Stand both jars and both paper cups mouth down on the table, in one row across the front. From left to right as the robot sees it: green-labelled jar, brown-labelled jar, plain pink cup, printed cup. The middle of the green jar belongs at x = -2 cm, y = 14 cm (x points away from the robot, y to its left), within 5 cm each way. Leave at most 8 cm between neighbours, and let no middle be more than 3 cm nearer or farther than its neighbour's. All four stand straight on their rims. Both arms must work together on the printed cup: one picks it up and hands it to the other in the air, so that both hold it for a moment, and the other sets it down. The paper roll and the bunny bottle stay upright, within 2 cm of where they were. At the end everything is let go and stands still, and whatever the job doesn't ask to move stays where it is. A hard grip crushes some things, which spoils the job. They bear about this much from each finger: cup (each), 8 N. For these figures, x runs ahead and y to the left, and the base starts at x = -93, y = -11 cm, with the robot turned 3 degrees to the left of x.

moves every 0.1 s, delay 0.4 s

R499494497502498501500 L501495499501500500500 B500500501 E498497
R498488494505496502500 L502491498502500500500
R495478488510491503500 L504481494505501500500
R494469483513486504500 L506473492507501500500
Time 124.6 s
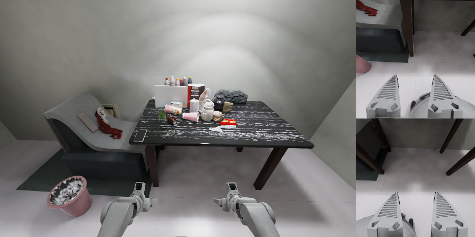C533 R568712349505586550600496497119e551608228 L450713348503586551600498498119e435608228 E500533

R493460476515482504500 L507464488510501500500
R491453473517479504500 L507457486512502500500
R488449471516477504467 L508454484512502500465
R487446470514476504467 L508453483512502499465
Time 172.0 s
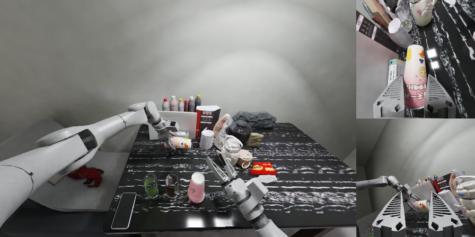C533 R544619358454471584575537554092e610595232 L500651412544586527487536408081e424556315 E500533

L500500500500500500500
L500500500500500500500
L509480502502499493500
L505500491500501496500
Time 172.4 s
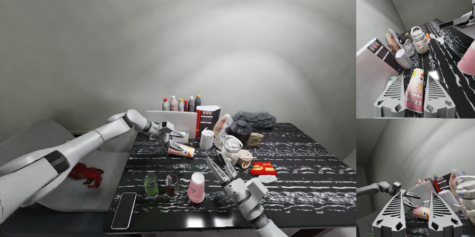C533 R544619358454471584575537554092e610595232 L512638397575562524501536407078e409564303 E500533

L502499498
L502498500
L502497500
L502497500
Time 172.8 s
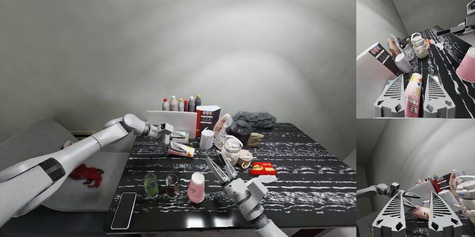C533 R544619358454471584575537554092e610595232 L513638395577558524503535406078e408567300 E500533

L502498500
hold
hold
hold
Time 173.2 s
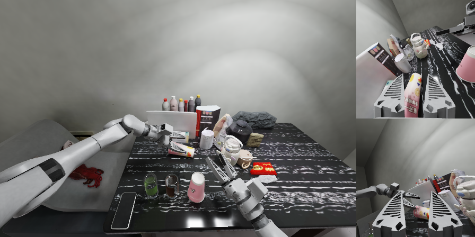C533 R544619358454471584575537554092e610595232 L513638394578558524503535406078e408567299 E500533

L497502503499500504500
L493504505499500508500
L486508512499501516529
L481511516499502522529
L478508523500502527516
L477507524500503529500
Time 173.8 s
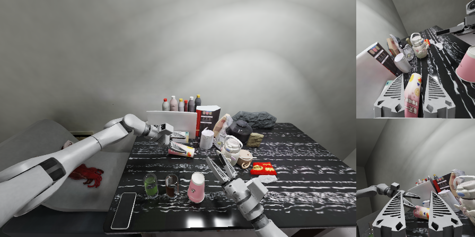C533 R544619358454471584575537554092e610595232 L513638395576560524501535406078e409566301 E500533

L483500523500502525500
L487497520501501521500
L493497513501500514500
L497495508501500509500e518478511
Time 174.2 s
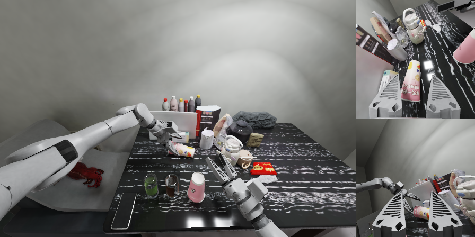C533 R544619358454471584575537554092e610595232 L505647399553583519486530406106e416558310 E500533

L496497504500500505500e509483507
L497491509
L498496504
L499498501
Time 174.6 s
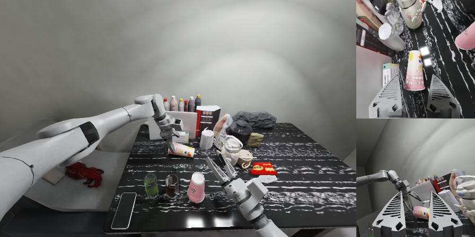C533 R544619358454471584575537554092e610595232 L500649403530594517477525406106e428549319 E500533

L499498501
L499499501
L498499501
hold
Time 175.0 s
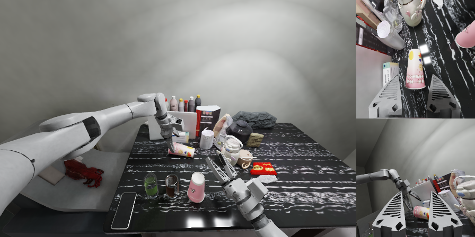C533 R544619358454471584575537554092e610595232 L500648405528594518476525406106e430546320 E500533

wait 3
L499502500
L500503501
L502514503500498501500
L505524506
L507530506e520504504
L510532505e524505504
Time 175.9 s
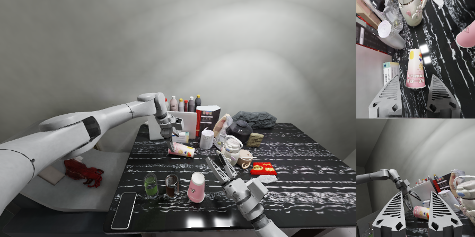C533 R544619358454471584575537554092e610595232 L499647405527594518477525406106e430545320 E500533

L511521506
L510518503
L507513501501500500486
L506509499501500500486
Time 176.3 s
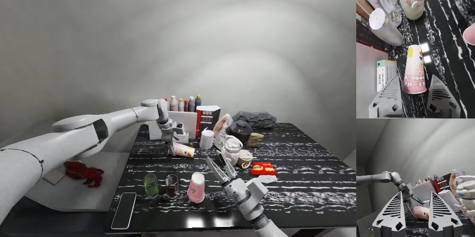C533 R544619358454471584575537554092e610595232 L500658407525595518479524405106e436547322 E500533

L503505499500501500493
L500503500
hold
hold
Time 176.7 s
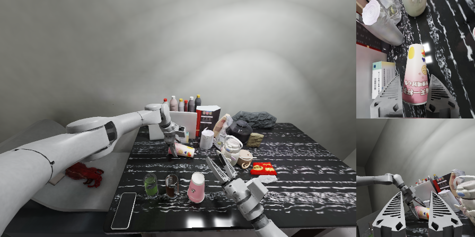C533 R544619358454471584575537554092e610595232 L503663409526595519479525405095e443549322 E500533

hold
hold
hold
hold
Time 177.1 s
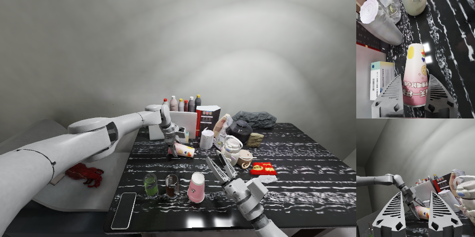C533 R544619358454471584575537554092e610595232 L502664409526595519479525405092e444549322 E500533

hold
L500501500500500500489
L500501500500500500489
L501500500500500500495
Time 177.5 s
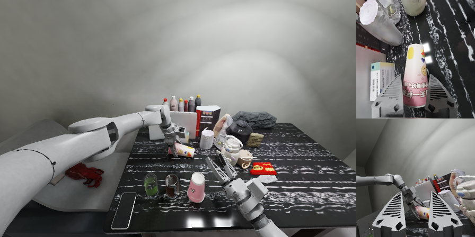C533 R544619358454471584575537554092e610595232 L503664409526595519478525406092e444549322 E500533

hold
hold
hold
hold
hold
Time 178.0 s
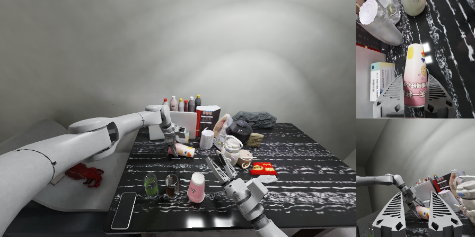C533 R544619358454471584575537554092e610595232 L503664409526595519478525406083e443549322 E500533

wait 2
L501495499500499497500
L501491498500499494500
L504484493500498487500
L508479488499498481500
L510478478499498477500
L515476472500498474500
L517479465500498473500
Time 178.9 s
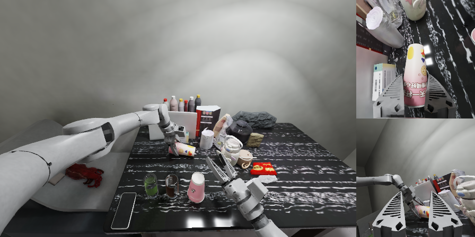C533 R544619358454471584575537554092e610595232 L505661408533593519480527406083e438550321 E500533

L519481462499498472500
L521481459499498472500
L523481459500497473500
L523483460501498475500
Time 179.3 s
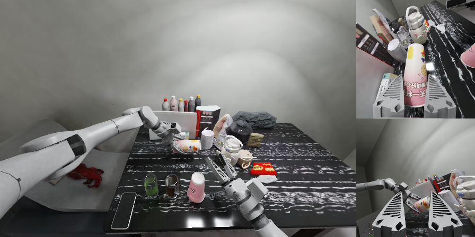C533 R544619358454471584575537554092e610595232 L512649402559578520491531405083e420556313 E500533

L522485462500499477500
L519486470500499481500
L515489476501498485500
L510492485500499489500
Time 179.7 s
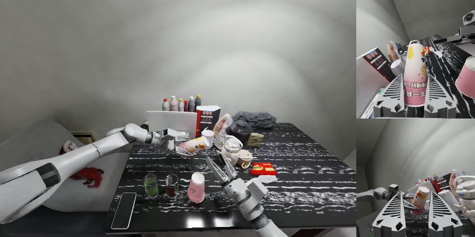C533 R544619358454471584575537554092e610595232 L523636386586545524509533406083e407569297 E500533

L507494489500500493500
L503496496500499496500
L501497499
L501497501
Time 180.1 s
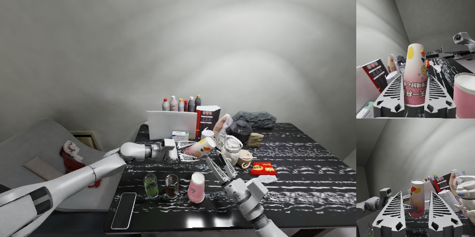C533 R544619358454471584575537554092e610595232 L530631375594522526519531407082e406577289 E500533

L500496502
L500497502
L500497502
L500498501
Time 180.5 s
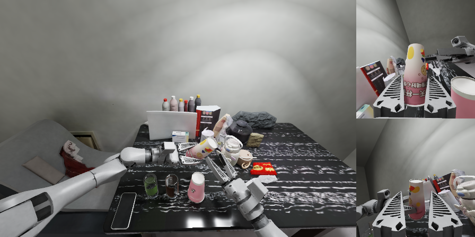C533 R544619358454471584575537554092e610595232 L531630373595518526520530407082e406579288 E500533

hold
hold
hold
hold
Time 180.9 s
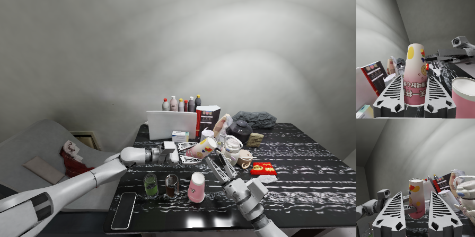C533 R544619358454471584575537554092e610595233 L532630373595517526521530407082e406579288 E500533

R499499501
R497496508
R494493514
R490489522e493506503
R486488526e490509505
R484495519
R487494517
R493492514500500500485
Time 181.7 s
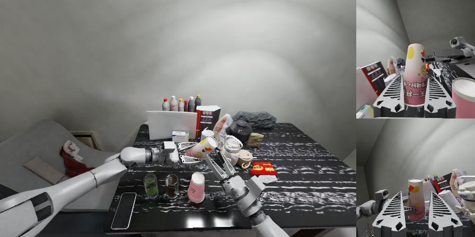C533 R542617362454471584575537554092e609596234 L532629373595517526521530407082e406579288 E500533

R495494509500500500485
R497496504501499500493
R499497502
hold
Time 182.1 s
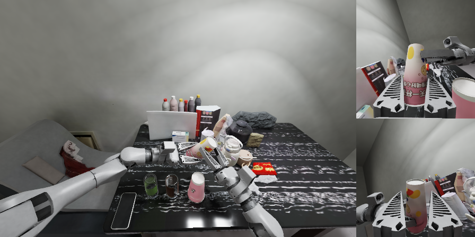C533 R537615370454472584575538554089e606598237 L532629373595517526521530407082e406579288 E500533

hold
hold
R501500500500501500488
R500500500500501500488
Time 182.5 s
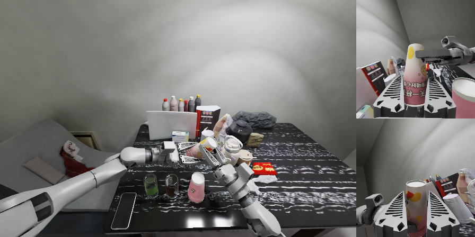C533 R536614372453471583575537555077e606599238 L532629373595517526521530407082e406579288 E500533

R500500499500500500495
hold
hold
hold
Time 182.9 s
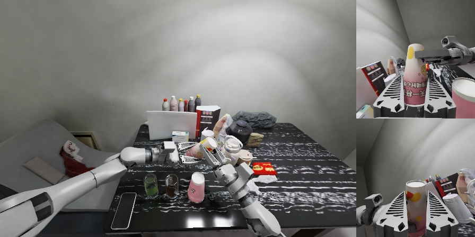C533 R536614372453471584575537555070e606599238 L532629373595517527521530407082e406579288 E500533

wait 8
L500500500500500500522
L500500500500500500522
L500500500500500500513
hold
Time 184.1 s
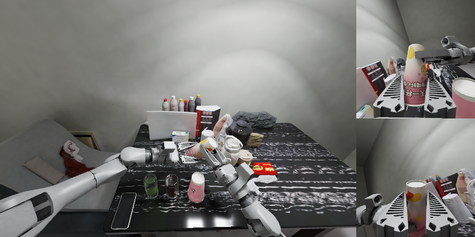C533 R537614372453471584575537555069e606599238 L532629373595517527521530407082e406579288 E500533

hold
hold
hold
L490498497
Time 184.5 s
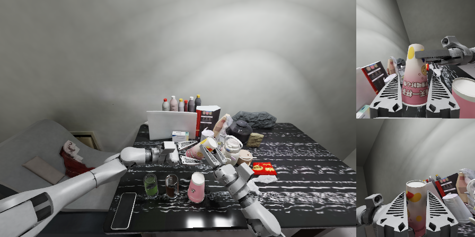C533 R536614372453471584575537555069e606599238 L532629373595517527521530407103e406579288 E500533

L480496495
L468495490
L461495487
R504503495501501497500 L468498489
R509506489501501494500 L479500492
R522517479501504486500 L491499495
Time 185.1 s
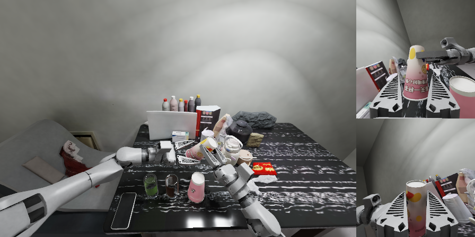C533 R536614372453471584575537555069e606599238 L526628373595517527521530407103e403578286 E500533

R530524469502506479500 L497500498
R534532461496507477500
R534535456490508477500
R526536456486505480500
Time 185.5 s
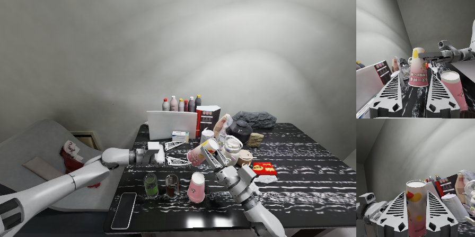C533 R539615368452473584578531554069e609596236 L515626369595517527521530407103e398574281 E500533

R519534459484503484500e532446484
R512527469488501489500e519463489
R505528471490500493500
R503519486495500497500
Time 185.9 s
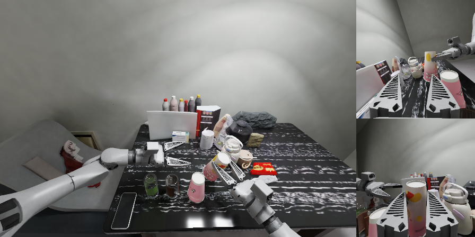C533 R551626354456493589589507545069e620583227 L515626369595517527521530407103e397574281 E500533

R501513496
R501508499
R501502501
hold
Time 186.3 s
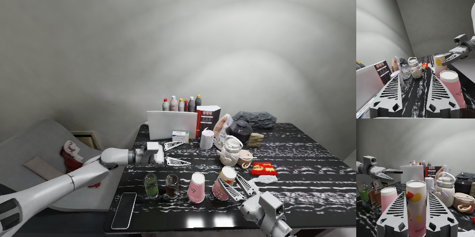C533 R555635343458512590591501542069e628569223 L515626369595517527521530407103e397574281 E500533

hold
R501500500500500500522
R501500500500500500522
R500501500500500500513
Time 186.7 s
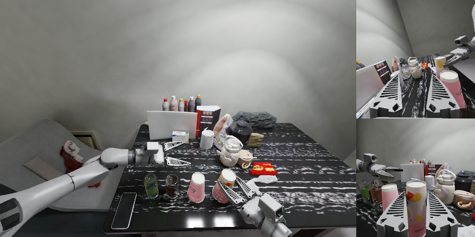C533 R556638342458513590591502542069e628570222 L515626369595517527521530407103e397574281 E500533

hold
hold
hold
hold
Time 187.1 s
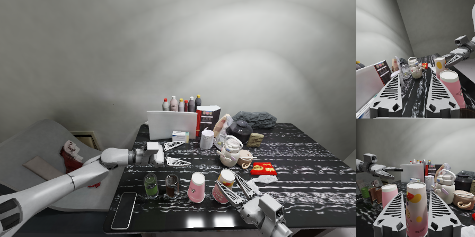C533 R556638342458513590591502542088e628570222 L515626369595517527521530407103e397574281 E500533

R503499493
R507498486
R514495471
R519492461
R516492465e506476490
R512494473e503482490
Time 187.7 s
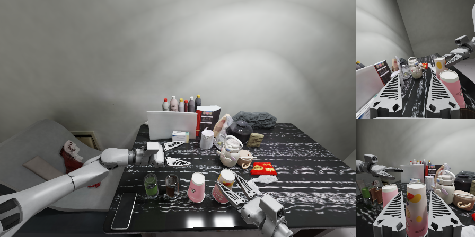C533 R556637341458512590590502543088e628569222 L515626369595517527521530407103e397574281 E500533

R506503478
R503503490
R502499498
R502499499
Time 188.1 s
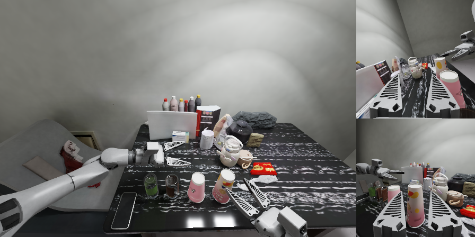C533 R562633330458511590591501542088e631561220 L515626369595517527521530407103e397574281 E500533

Re499499495
hold
R501503498
R502502500
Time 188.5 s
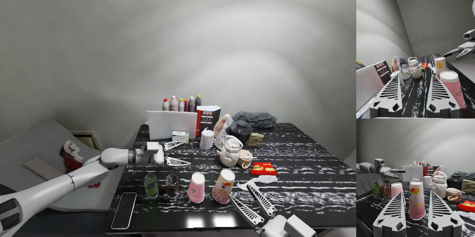C533 R563633326458513590590502543088e631559219 L515626369595517527521530407103e397574281 E500533

hold
hold
hold
hold
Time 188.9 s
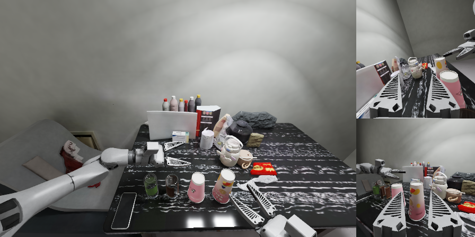C533 R563633326457513590590502543088e631559218 L515626369595517527521530407103e397574281 E500533

hold
hold
hold
hold
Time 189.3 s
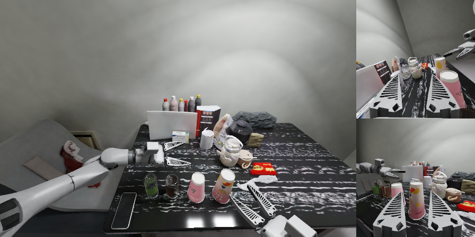C533 R563633325458513590590502543088e631559218 L515626369595517527521530407103e397574281 E500533

hold
hold
hold
hold
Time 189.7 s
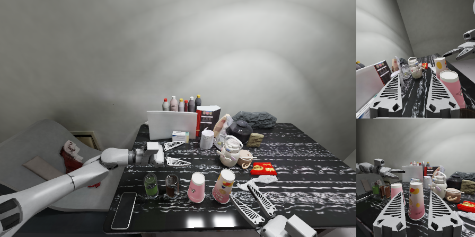C533 R564633326458513590591502542088e631559218 L515626369595517527521530407103e397574281 E500533

hold
hold
hold
hold
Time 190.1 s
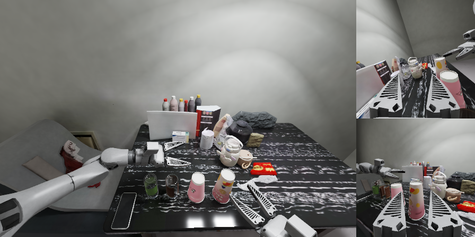C533 R564633326458513590591502542088e631559218 L515626369595517527521530407103e397574281 E500533

hold
hold
hold
hold
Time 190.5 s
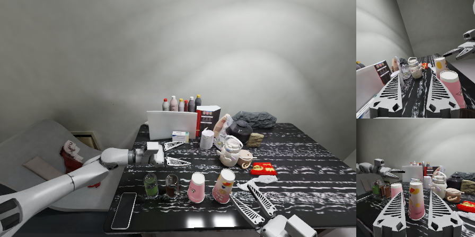C533 R564633326458513590591502542088e631559218 L515626369595517527521530407103e397574281 E500533

done
